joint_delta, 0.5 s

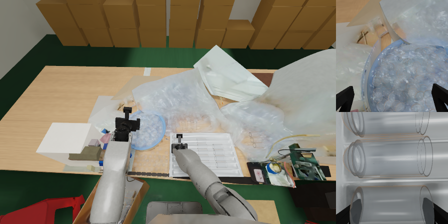R joints -12 3 30 43 -32 -25 -27, 524 -26 38, 42 -5 -91, -3 -100 4, 69. L joints -6 8 1 -98 0 41 0, 590 296 341, 77 10 -63, 0 -99 -15, 89. Torso joints -30. Base. Camera 159 59 1064, 56 0 -83, 0 -100 0

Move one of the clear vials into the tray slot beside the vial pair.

R498500499498501500500511
